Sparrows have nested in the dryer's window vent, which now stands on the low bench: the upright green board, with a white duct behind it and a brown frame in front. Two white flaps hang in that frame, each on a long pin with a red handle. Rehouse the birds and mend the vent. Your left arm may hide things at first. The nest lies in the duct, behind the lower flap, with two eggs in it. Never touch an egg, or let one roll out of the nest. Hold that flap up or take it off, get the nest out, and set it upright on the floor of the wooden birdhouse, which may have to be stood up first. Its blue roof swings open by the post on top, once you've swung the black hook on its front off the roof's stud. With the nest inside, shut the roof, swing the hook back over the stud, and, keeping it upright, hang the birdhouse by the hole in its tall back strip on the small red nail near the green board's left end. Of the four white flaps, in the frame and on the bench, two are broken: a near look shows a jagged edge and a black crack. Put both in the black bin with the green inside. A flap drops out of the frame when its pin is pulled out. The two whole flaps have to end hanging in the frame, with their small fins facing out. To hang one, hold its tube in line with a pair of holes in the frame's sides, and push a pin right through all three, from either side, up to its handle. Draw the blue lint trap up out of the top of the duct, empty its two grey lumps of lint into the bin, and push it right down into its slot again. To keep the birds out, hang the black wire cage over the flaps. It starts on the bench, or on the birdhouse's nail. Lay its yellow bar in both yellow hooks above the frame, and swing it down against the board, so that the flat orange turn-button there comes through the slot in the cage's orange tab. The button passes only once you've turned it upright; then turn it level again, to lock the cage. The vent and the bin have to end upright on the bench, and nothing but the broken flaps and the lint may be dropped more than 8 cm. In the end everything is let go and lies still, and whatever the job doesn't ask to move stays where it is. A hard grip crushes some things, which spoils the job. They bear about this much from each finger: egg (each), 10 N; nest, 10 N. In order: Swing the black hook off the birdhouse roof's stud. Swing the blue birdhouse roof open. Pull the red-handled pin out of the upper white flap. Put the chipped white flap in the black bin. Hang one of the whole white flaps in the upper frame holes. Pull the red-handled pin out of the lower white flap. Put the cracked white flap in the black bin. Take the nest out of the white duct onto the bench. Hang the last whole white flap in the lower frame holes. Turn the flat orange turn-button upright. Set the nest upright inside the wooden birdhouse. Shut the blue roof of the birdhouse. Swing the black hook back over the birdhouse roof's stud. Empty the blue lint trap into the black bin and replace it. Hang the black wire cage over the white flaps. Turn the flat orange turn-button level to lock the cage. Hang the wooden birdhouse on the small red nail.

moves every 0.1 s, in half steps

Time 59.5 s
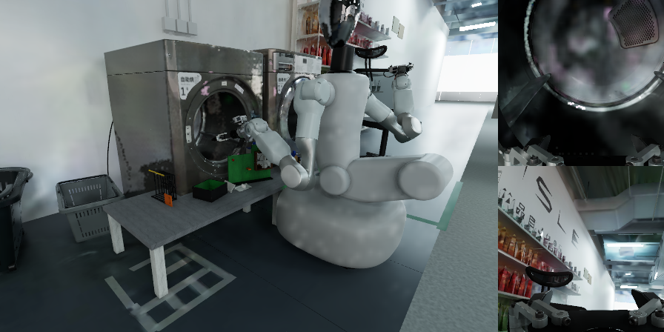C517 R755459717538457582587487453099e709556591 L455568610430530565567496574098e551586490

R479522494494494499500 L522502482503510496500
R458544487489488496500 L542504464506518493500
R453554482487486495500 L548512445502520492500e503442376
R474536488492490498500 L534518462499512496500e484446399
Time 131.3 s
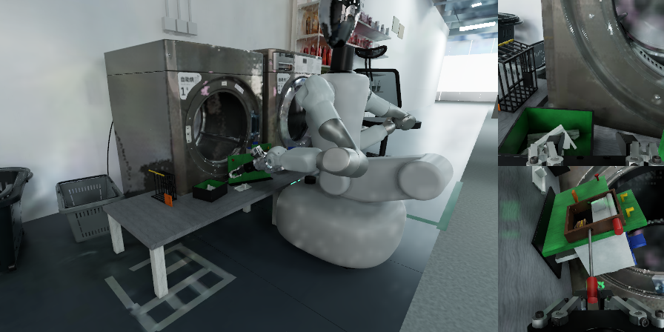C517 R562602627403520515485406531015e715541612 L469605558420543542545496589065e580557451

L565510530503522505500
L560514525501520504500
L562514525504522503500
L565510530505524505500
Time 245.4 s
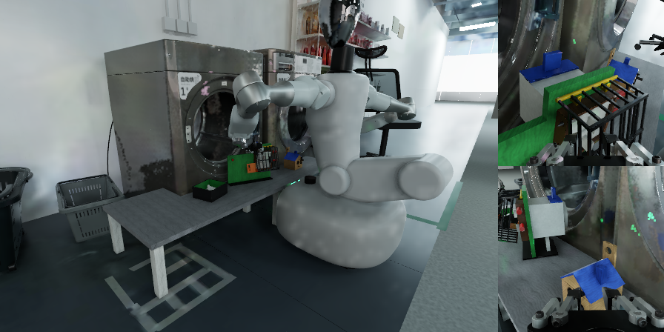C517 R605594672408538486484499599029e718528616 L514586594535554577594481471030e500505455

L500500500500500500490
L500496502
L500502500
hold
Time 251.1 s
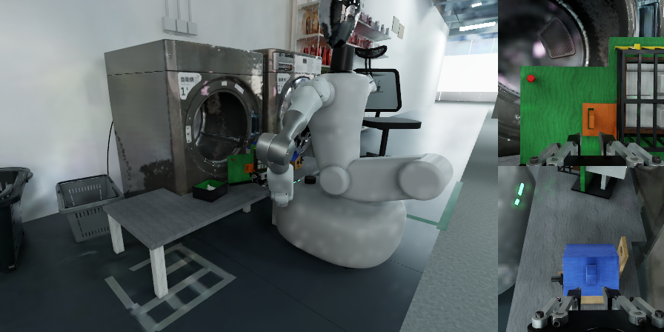C517 R586597681459580456426499567029e682496668 L502610585456500590590497544023e521547454

L511508496
L504504499
hold
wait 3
L492492517
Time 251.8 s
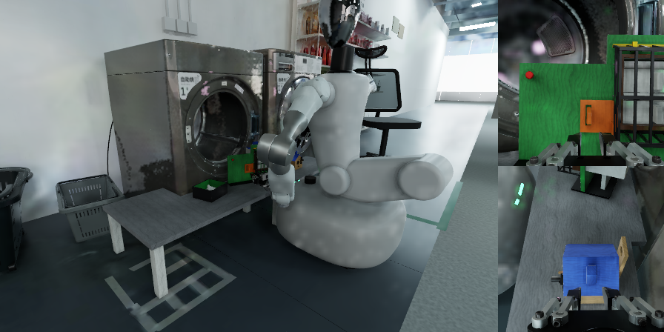C517 R586597681459580456426499567029e682496668 L503611585456501590590497544023e522548454

L483484531500502502500
L480474537
L482478527e506508501
L485484521e515512499
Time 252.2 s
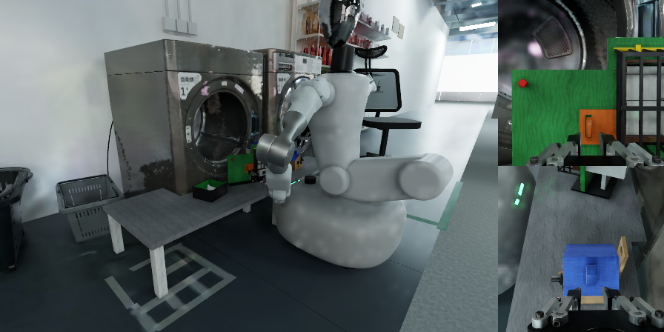C517 R586597681459580456426499567029e682496668 L500608591457500590590499543023e521549455

L490494516
L495500515
L492496517
L490494516
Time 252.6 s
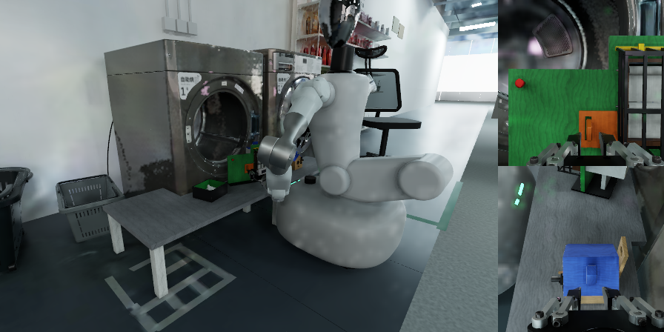C517 R586597681459580456426499567029e682496668 L499608594457501590590498543023e523551455

L490494516e516514501
L490496516e520516500
L494500507
L500504502500498500483
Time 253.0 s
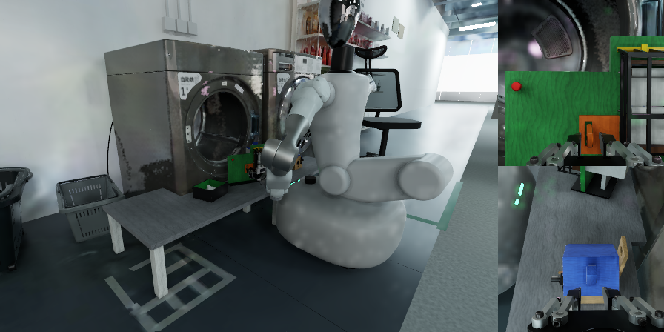C517 R586597681459580456426499567029e682496668 L498607596457500590590498543020e525553455

L498500500500500500483
L498500500500500500489
hold
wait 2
L500500500481500541500
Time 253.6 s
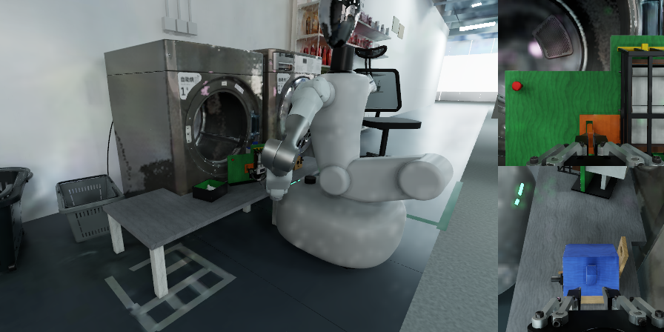C517 R586597681459580456426499567029e682496668 L498608597457500590590506543007e525553455

L500500500461500582500
L500500500457498591500
L500500500459498591500e517508495
L500500500459498591500e513506499
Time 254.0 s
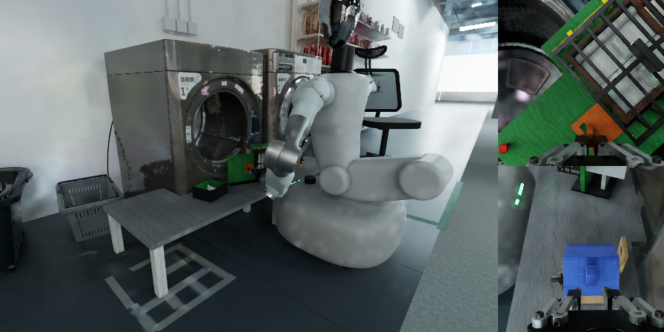C517 R586597681459580456426499567029e682496668 L497607597457500590567567532007e527554455

L500500498457496591500
L500500500457498591500
L500498500457500591500
L500498502477500552514
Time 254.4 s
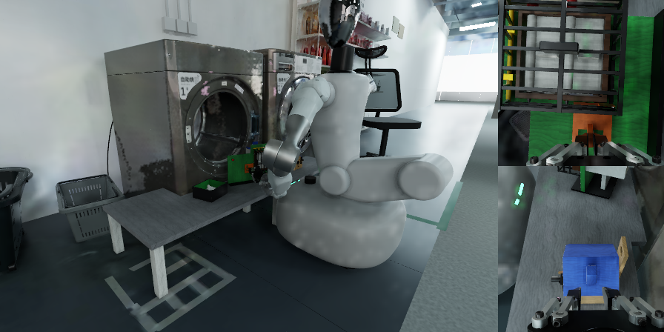C517 R586597681459580456426499567029e682496668 L498607596456499590503600503008e526553455

L500498502496500511514
L498500502500500500511
hold
hold
